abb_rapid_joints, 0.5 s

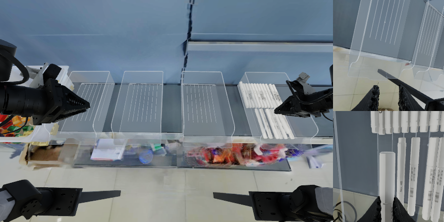R joints -18 91 67 -60 -24 -13, 302 -423 108, 20 36 -91, -3 -93 -38, 12. L joints -31 66 71 -59 12 -55, 234 220 244, 38 -46 -80, 22 -80 56, 22. Camera 46 -13 560, 49 2 -87, 2 -100 -1
T_ROB_R: MoveAbsJ [-17.8,91.4,66.6,-60.0,-24.2,-13.1], vmax, fine, tool0;
T_ROB_R: g_MoveTo 12.3;
T_ROB_L: MoveAbsJ [-30.9,66.4,70.7,-58.9,11.7,-54.7], vmax, fine, tool0;
T_ROB_L: g_MoveTo 21.7;

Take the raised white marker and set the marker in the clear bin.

T_ROB_R: MoveAbsJ [-10.4,94.8,52.1,-35.8,-23.4,-4.5], vmax, fine, tool0;
T_ROB_R: g_MoveTo 0.0;
T_ROB_L: MoveAbsJ [-30.9,66.4,70.7,-58.7,11.7,-54.7], vmax, fine, tool0;
T_ROB_L: g_MoveTo 20.7;
